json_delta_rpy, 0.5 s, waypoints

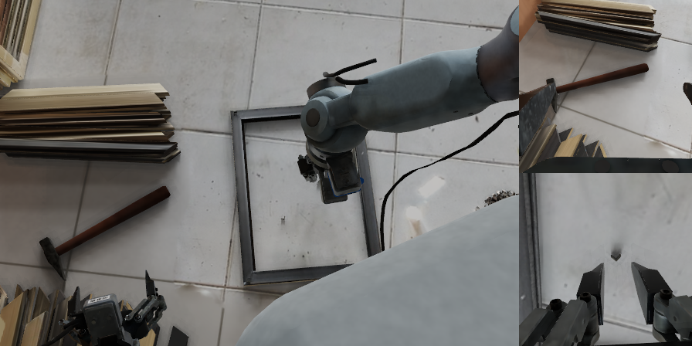R 370 -183 33, 0 0 -100, 16 99 0, 25. L 299 209 235, 80 -13 -58, -16 -99 0, 101. Camera 94 57 1204, 27 -11 -96, -39 -92 0

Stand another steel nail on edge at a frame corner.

{"right": {"position": {"x": -3.1, "y": -0.9, "z": -2.7}, "rotation": {"roll": 0.3, "pitch": 0.2, "yaw": 0.0}, "grip": 0.25}}
